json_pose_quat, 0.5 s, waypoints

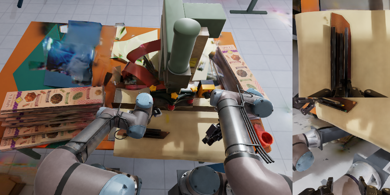R 171 -283 195, -53 60 -60, 7 -67 -74, 50. L 295 31 66, 0 0 -100, 100 -8 0, 6. Camera -124 19 1043, 54 0 -84, 2 -100 1
{"right": {"position": [0.171, -0.283, 0.195], "rotation": [0.381, -0.881, -0.145, 0.238], "gripper": 0.050}, "left": {"position": [0.295, 0.031, 0.066], "rotation": [0.000, -0.734, -0.679, -0.002], "gripper": 0.006}}

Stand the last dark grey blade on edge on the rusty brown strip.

{"right": {"position": [0.172, -0.283, 0.195]}, "left": {"position": [0.300, 0.030, 0.050], "rotation": [0.001, -0.733, -0.680, -0.002], "gripper": 0.000}}
